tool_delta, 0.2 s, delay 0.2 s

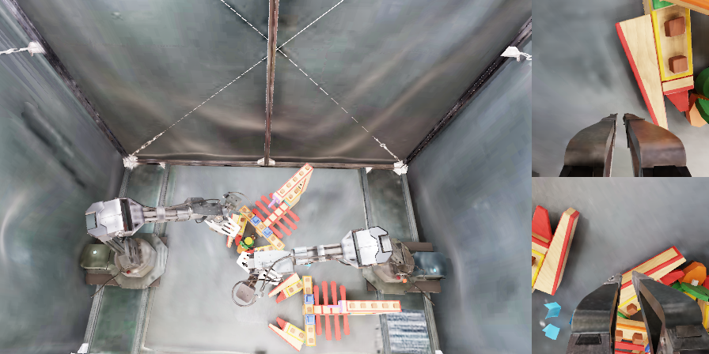R 5 1142 175, 2 100 0, -87 1 50, 7. L -149 1185 331, -2 100 -1, 86 1 -50, 5. Camera 1235, 2 90 43, 100 -2 0

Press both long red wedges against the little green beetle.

R511443432499501490550 L475496438499502505551
